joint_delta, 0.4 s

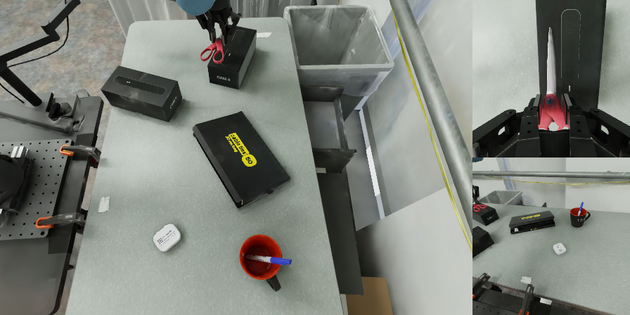R joints -158 -55 83 -118 -90 -45, 590 386 134, 0 0 -100, 92 -39 0, 25. Camera 597 -280 659, 3 45 -89, 100 -7 -1

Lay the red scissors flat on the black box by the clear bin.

R504571398533500499485
